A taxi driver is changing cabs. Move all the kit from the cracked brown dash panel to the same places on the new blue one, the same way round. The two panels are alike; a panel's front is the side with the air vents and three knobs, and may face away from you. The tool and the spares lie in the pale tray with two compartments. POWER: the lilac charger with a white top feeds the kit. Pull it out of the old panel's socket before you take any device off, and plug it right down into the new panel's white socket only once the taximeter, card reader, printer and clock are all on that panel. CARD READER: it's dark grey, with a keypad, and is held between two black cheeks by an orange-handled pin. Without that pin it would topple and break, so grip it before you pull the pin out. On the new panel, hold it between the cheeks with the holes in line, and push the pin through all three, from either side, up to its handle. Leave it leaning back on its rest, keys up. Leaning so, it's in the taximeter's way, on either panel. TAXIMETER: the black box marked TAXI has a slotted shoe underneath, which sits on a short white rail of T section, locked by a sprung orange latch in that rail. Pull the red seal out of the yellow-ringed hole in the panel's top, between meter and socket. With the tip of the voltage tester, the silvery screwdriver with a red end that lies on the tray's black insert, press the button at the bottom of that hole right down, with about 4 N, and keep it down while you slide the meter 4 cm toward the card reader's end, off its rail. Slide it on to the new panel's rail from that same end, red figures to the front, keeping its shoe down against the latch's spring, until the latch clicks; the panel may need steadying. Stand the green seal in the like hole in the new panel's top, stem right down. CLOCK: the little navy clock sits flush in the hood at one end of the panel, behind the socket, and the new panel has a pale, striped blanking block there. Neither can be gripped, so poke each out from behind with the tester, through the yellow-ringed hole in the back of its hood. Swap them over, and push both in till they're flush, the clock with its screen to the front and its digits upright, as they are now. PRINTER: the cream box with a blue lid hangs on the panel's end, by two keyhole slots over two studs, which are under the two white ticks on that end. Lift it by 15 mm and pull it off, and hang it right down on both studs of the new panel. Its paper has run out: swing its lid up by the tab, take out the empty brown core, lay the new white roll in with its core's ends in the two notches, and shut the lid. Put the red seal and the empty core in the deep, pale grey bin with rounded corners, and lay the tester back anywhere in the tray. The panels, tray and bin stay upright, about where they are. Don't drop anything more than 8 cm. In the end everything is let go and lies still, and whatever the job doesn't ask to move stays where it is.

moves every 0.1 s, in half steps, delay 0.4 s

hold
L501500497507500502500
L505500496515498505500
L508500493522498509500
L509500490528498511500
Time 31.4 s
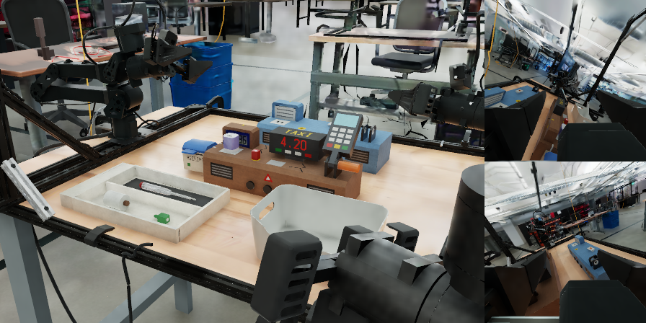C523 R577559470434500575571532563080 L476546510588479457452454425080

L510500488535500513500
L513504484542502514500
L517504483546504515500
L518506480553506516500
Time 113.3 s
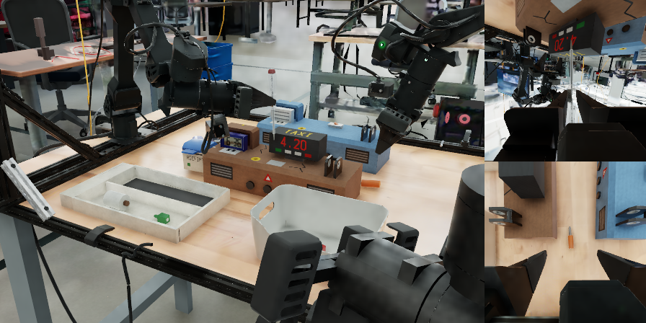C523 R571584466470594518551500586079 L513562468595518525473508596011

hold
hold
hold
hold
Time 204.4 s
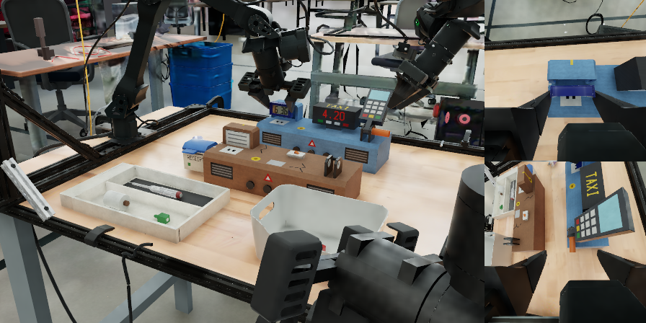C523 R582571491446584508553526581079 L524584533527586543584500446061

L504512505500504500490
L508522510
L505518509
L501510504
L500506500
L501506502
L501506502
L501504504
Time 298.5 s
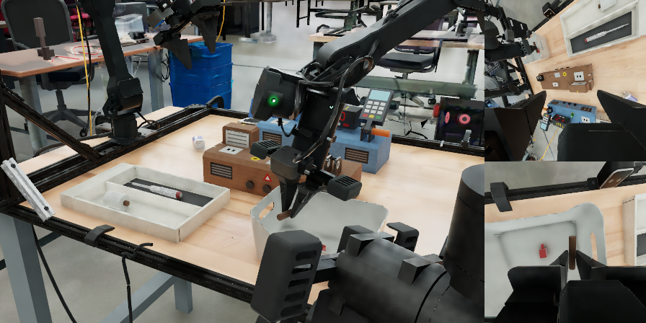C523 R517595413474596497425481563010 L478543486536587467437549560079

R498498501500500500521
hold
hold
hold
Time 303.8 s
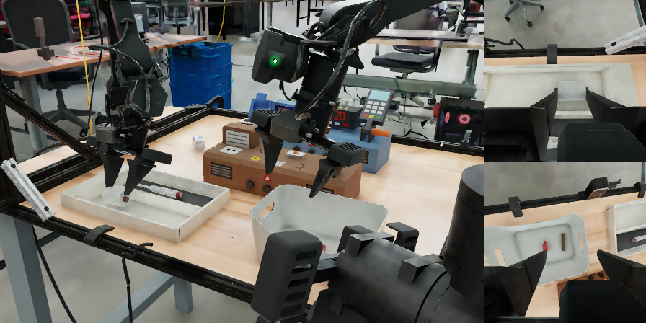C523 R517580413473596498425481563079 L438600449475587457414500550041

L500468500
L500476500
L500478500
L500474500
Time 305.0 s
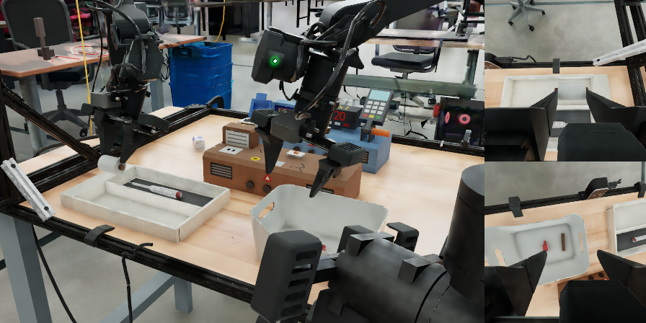C523 R517580413473596498425481563079 L438583449475587457414500551041

hold
hold
hold
L507496502500496500490
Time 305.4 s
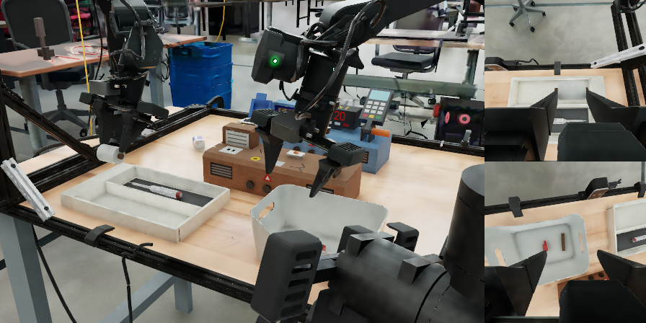C523 R517580413473596498425481563079 L438578449475587457414500550041

L531488508501482504490
L562480517503462507490
L589472531504442509490
L609464546503428514490
L622458563502416516490
L627456580498406518490
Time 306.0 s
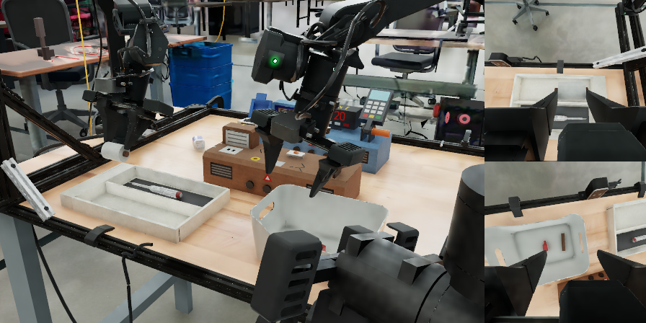C523 R517580413473596498425481563079 L442577450477587455410499543041

L622454597496400519490
L615452611494398519490
L603452619493400520490
L585454624489404517490
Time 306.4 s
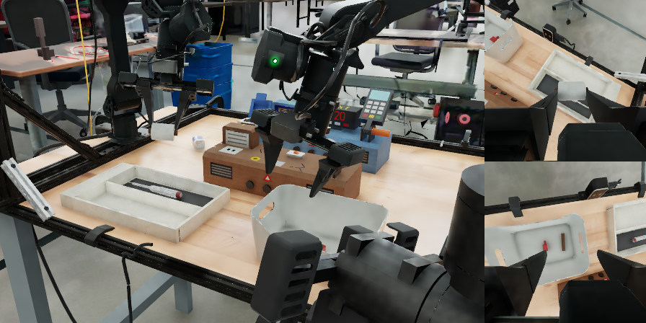C523 R517580413473596498425481563079 L464570461495586449401489492041

L567456620489412515490
L549464612488422513490
L534470594489434511490
L522478571491450505490
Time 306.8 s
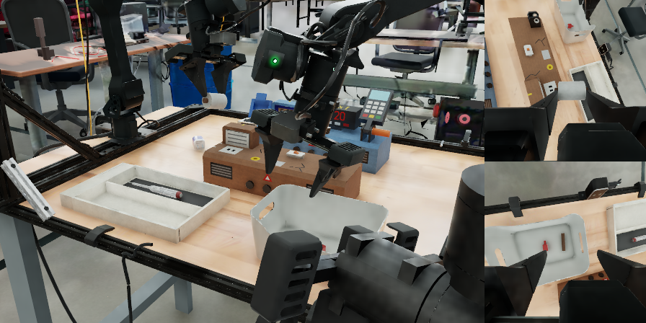C523 R517580413473596498425481563079 L486560483520585451432476431041

L511486541494470502490
L502494516498490501490
L500498504
hold
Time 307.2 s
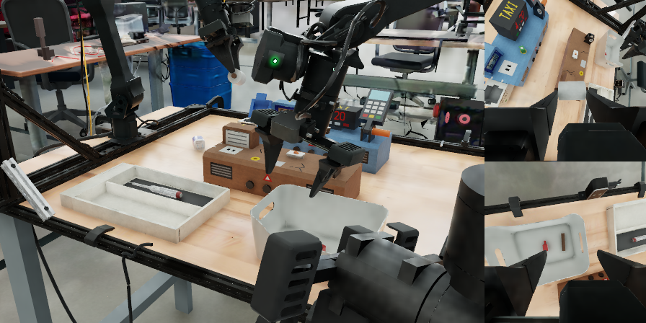C523 R517580413473596498425481563079 L495553504537584460478466409041

hold
hold
hold
L505508507501492504490
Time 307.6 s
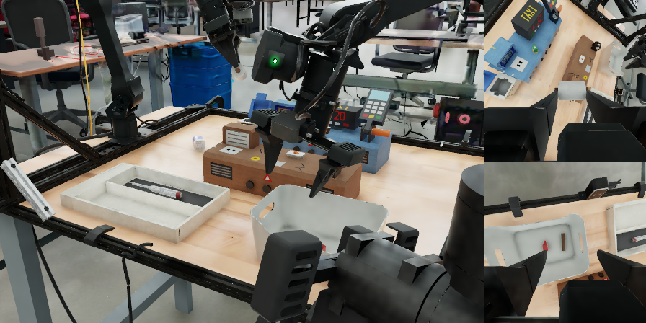C523 R517580413473596498425481563079 L496552507539584462486465407041

L522530530503474514490
L540560560504452526490
L549584590506430534490
L545598609510418539490
L533606620513412540490
L519604619513414536490
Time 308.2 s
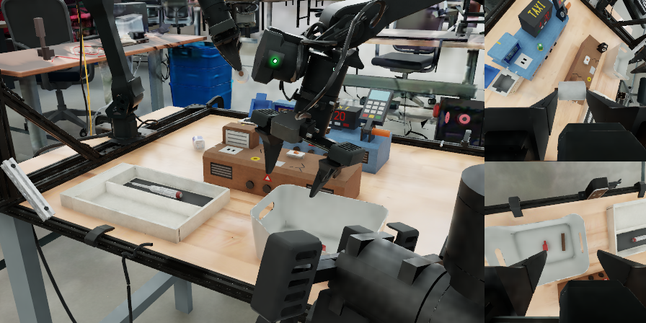C523 R517580413473596498425481563079 L499556511538587468498466406041

L506594607513424529490
L496574587513440523490
L493546554509462514490
L497516520504484505490
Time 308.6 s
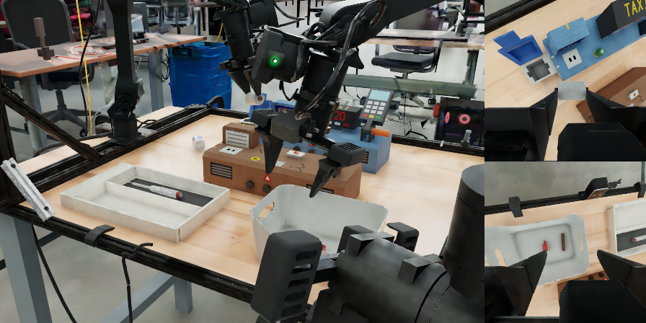C523 R517580413473596498425481563079 L506575532525597493556480420041

L501502504
hold
hold
hold
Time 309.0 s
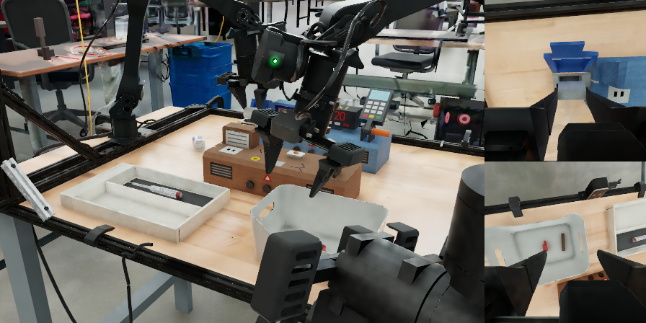C523 R517580413473596498425481563079 L506588547511599508583495445041

hold
L500504500
L498508501
L497508499
L500506500
L500508500
L498508501
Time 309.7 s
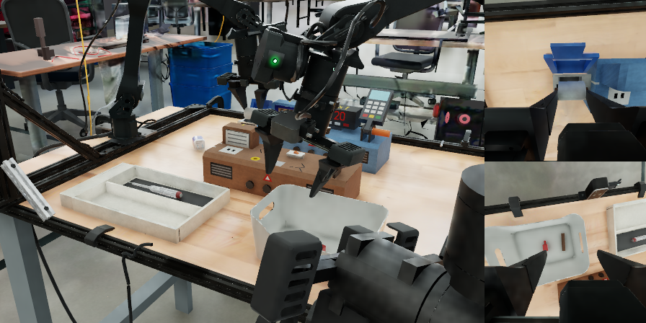C523 R517580413473596498425481563079 L506588547511599508583495445041

L499510498
L500510500
L500508500
L500508500
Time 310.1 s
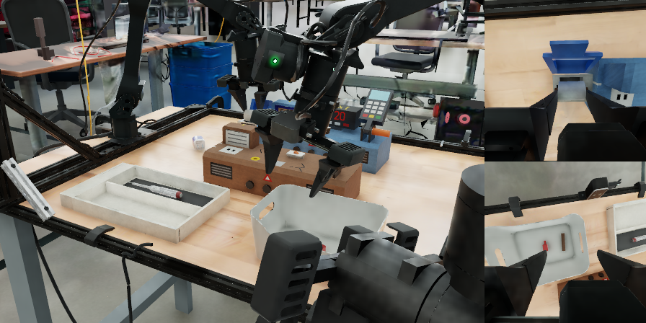C523 R517580413473596498425481563079 L506590547511599508583495445041

L500508500
L498510501
L498506501
hold
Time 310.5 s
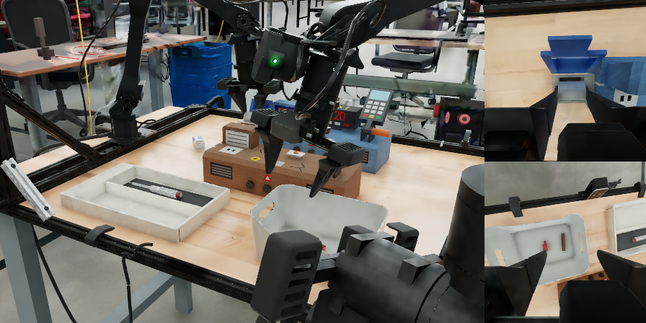C523 R517580413473596498425481563079 L506591547511599508583495445041

hold
hold
L500504500
L502506499
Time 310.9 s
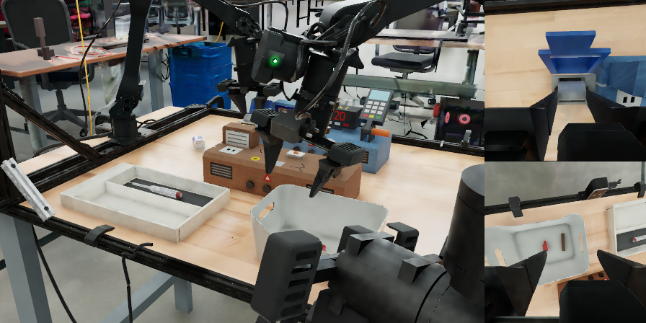C523 R517580413473596498425481563079 L506593547511599508583495445041

L500508500
L500510500503500501490
L500506500503500501519
L500502500500500500519
L497502499500500500518
hold
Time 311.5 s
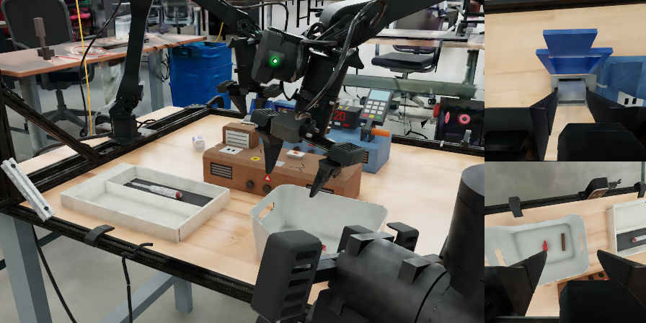C523 R517580413473596498425481563079 L506594547511599508583495445041

hold
hold
hold
L497488499
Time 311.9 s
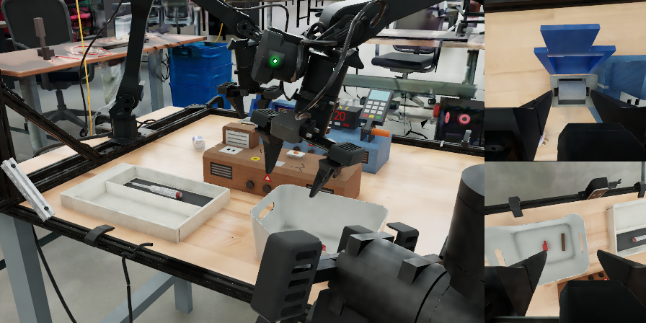C523 R517580413473596498425481563079 L506594547511599509583496445059

L496476500
L499468498
L497470497500500500520
L497470497500500500520
L497470497500500500512
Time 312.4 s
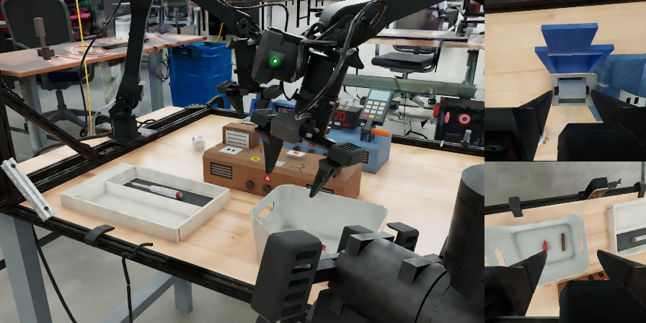C523 R517580413473596498425481563079 L505593547511599509583496445059

L499474498
L498474501
L500470500
L499468498
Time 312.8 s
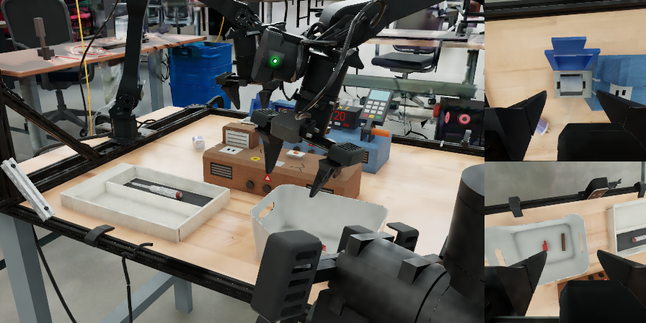C523 R517580413473596498425481563079 L505587546511599509583496445078

L502468499
L500474500
L500474500
L500474500
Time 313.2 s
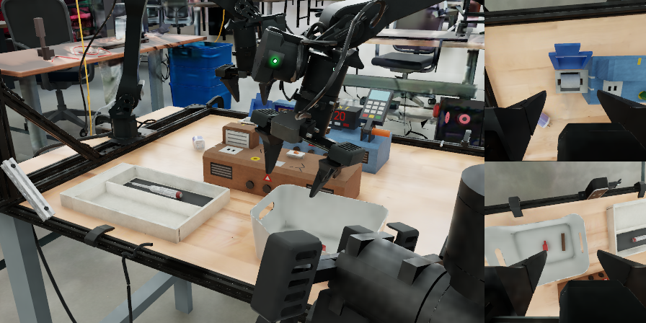C523 R517580413473596498425481563079 L505582546511599509583496445079

L500468500
L500470500
L500474500
L500486500
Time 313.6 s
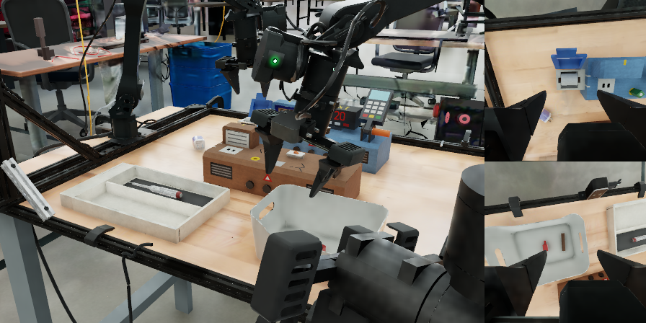C523 R517580413473596498425481563079 L505576546511599509583496444079

L500494500
hold
hold
L514502525508500493500
